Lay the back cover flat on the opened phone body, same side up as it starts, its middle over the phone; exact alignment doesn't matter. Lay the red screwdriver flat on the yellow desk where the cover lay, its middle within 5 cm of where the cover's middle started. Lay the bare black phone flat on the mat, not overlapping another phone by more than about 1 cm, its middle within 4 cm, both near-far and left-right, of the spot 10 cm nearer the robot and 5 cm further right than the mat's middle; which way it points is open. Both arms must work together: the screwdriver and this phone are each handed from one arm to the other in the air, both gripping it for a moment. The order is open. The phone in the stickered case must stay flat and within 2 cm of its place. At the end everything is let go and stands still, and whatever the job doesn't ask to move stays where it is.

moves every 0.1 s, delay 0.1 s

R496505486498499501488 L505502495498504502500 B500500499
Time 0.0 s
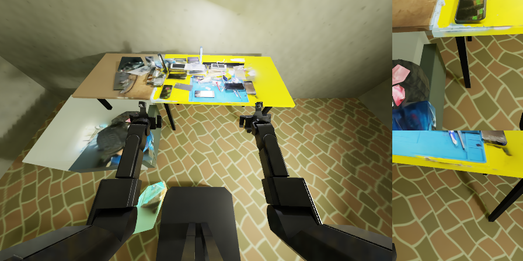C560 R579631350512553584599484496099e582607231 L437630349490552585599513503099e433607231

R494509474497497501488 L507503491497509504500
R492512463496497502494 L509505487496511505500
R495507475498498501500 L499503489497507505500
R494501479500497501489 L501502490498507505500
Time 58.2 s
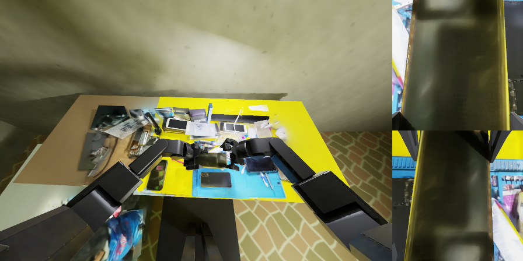C560 R531644293434575502502499600099e609593236 L509651292563577498498499400081e421600247

R489515496
R492514496498502500500
R492512496
R494510494
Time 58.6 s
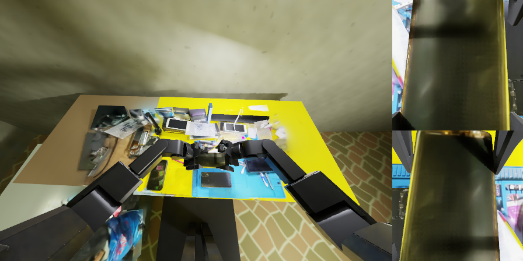C560 R527648293433574503503498600099e605595237 L509651292563577498498499400081e421600247

R495510495
R494511496
R493511496
R493510496
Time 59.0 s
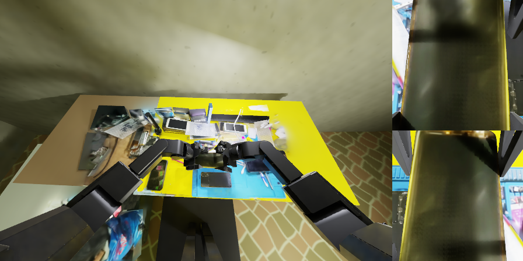C560 R525650293433574503503499600099e604596237 L509651292563577498498499400081e421600247

R496508497
R498506497
R499505498
R499505498
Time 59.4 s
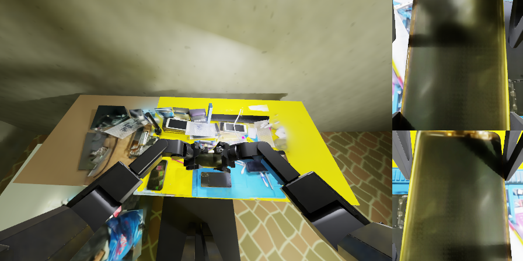C560 R524651292433574503503499600099e603597237 L509651292563577498498499400081e421600247

R499505498
R499505498
R499503498
R499501499
hold
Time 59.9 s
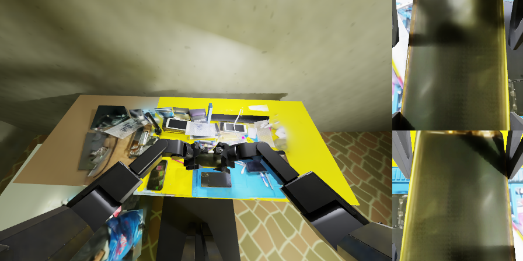C560 R524652292433575502503500600099e603597237 L509651292563577498498499400081e421600247

R499501499500500500460
R500501499500500500460
R500501499500500500460
R501500500500500500460
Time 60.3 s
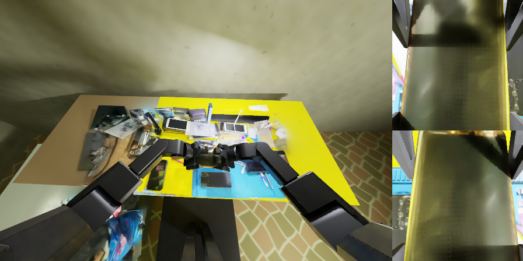C560 R524652292433574502503500600081e603597237 L509651292563578498499499400081e421600247

R501500500500500500460
R501500500500500500460
hold
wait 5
L500500500500500500520
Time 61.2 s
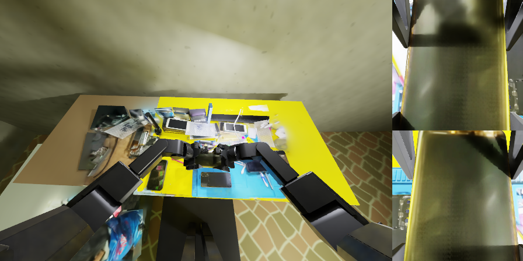C560 R524652292433574502503500600081e603597237 L509651292563578498499499400080e421600247

L500500499500500500520
L500500500500500500518
L498502501
L498503501
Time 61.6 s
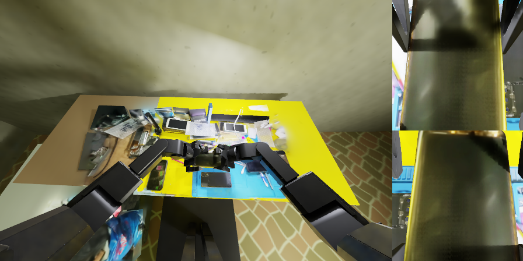C560 R524652292434575502503500600081e603597237 L510650292564577497498499400098e421600247

L498502501
L498502500
L488490501
L479478501
L479480504
R512499492 L475489508502496503500
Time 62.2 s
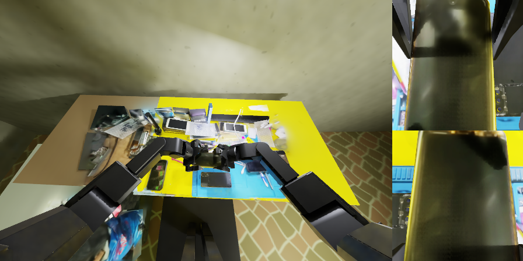C560 R524652292434575502503500600081e603597236 L508645292565576497497498400098e419599247

R524498484 L479490508500494503500
R535497477 L480486508500493502500
R525496488 L482494505501496502500
R520494490502501499490 L484496504500493502500
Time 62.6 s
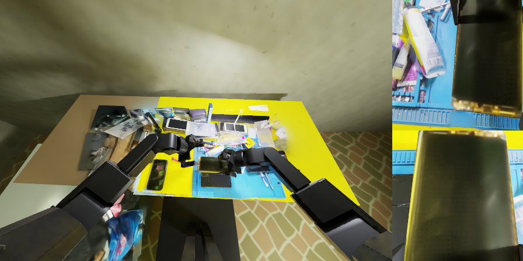C560 R533653285434575501504502600081e609594231 L503639296564577502504499400098e416598246

R521493488502503501490 L483497505499489504500
R528495480501503501490 L482494504499488503500
R526500486 L486497499499493502500
R522498490502504499490 L485497502499492503500
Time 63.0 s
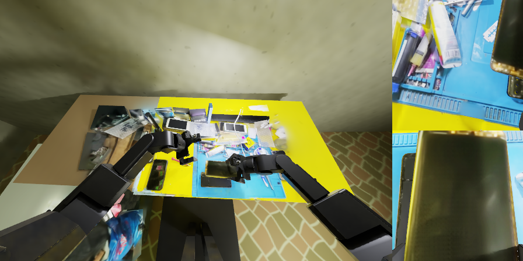C560 R542653278433575503507503600081e616589223 L500636299561579510517499401098e415598243

R522496490503507501490 L483496506498489504500
R529499478501508500490 L482493507499488503500
R525502483500505498490 L488497502499493502500
R522499489501505499490 L489497502499493502500
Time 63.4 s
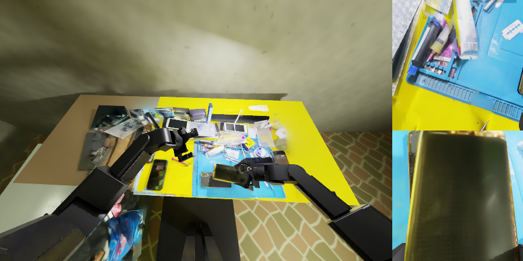C560 R551654272434575510517502599081e621583214 L496634303556581517530499405098e414598241

R523496492503507500490 L487497506498489503500
R530499481501508500490 L486494508499487502500
R523502483499504499490 L493496502499493500500
R522500489500505498490 L495497503499493500500
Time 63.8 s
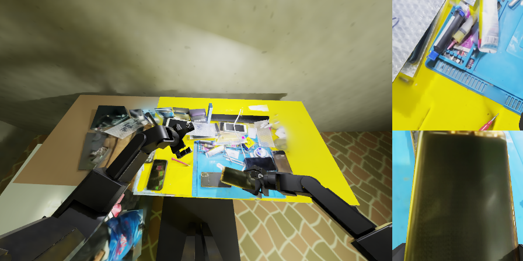C560 R560654266435574516527502596081e625577206 L490631308549584524543500410098e414599239

R526499491502508499490 L491498509498489501500
R533502479500509499490 L489496513499488500500
R523503482499504499490 L493499506499493500500
R523506489500505499490 L489500510499491501493
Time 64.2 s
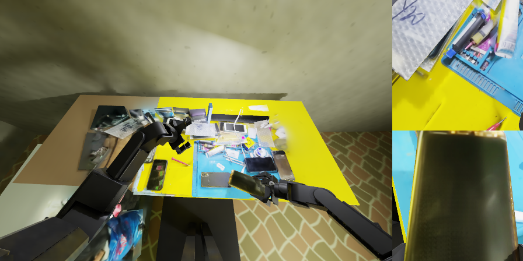C560 R569655261437574523536502593081e628571199 L487630312545584529555499416098e416600239

R527508491502508499490 L485501518498486501493
R529511484499507498490 L487501518498488500500
R519520485497503498490 L485503520498487500495
R511524498 L479503529498483501495
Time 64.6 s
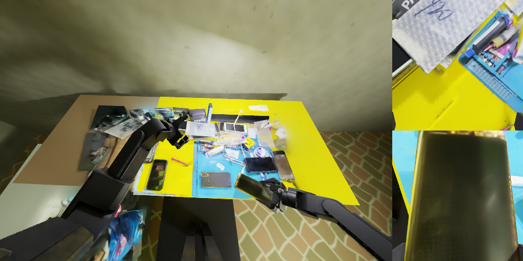C560 R577658256439574528543501590081e629568195 L483629318540585534567498426091e419601239

R506518504 L485501523499488501500
R500509502 L485501523499488501495e503498512
R498503500 L481504527498483501495e504499513
R499501501 L485503521499489501500
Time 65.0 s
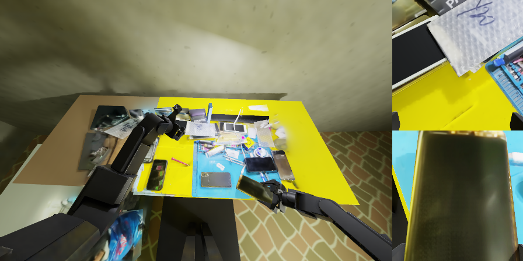C560 R580663256440575528544501590081e628569196 L476630327531586540581498441083e421602241

R499501502 L488502521498490500494
L481504526497484501494
L484501523499488501500
L487500522499488500495
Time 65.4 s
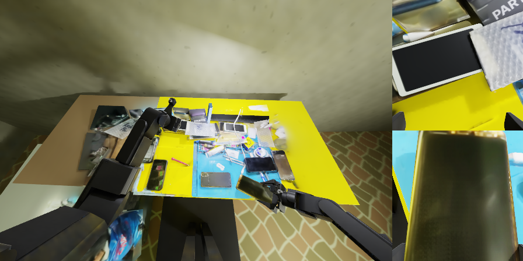C560 R580663256440575528544501590081e628569196 L471630336523587543590498456076e424602246

L480505525497484501495
L487503521498488500500
L485501523499488501495
L480505525497484501495e507495520
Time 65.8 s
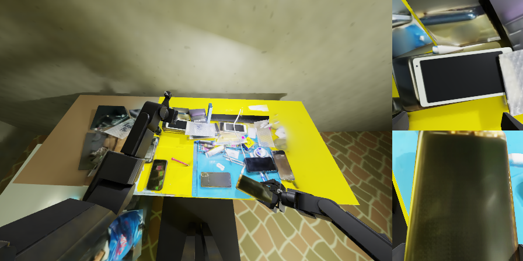C560 R580663256440575529544500590081e628570196 L466630345515588545596498472070e428601252

L486503521498489500500e504494518
L485500523499489501494
L481505524497484501494
L488505520497489500500
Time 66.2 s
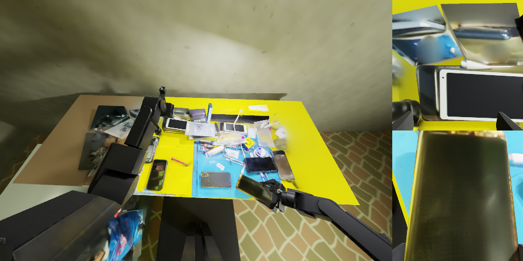C560 R579663256440575529544500590081e628570196 L459630353505589545600499491062e430599258

L488501520498490500495
L484505518498487501495
L484505520498487500500
L493502513499493500500
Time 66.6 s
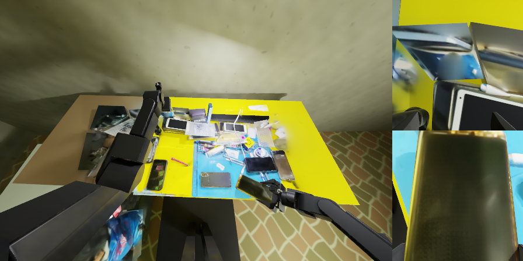C560 R579663256440575529544500590081e628570196 L454630361497590544600499508055e434597265

L492504509498495500495
L491505508498494500495
L491503510499493501500
L494501509499495501500
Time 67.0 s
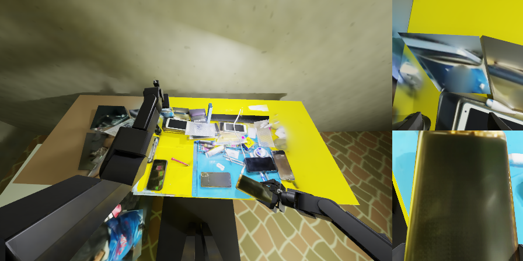C560 R579663256440575529544500590081e628570196 L451631366493590542599500516050e436595270

L495503507498496500500
L493503507499495500500
L493501507499495500500
L495502506499496500500
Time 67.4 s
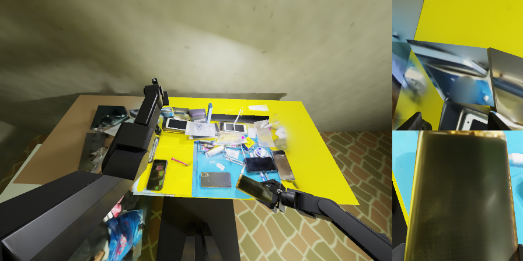C560 R579663256440575529544500590081e628570196 L450631369490591541598500522050e438593273

L496502505
L496502502
L497502500
L498502500
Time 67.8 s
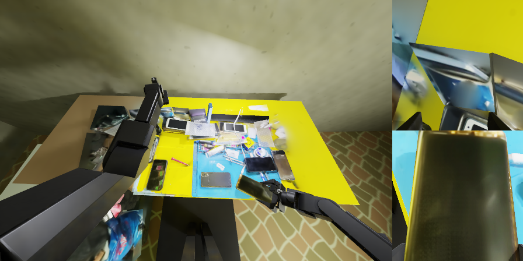C560 R579663256440575529544500590081e628570196 L449631370489591541597500524050e438592275

L498502500
L498502500
hold
hold
hold
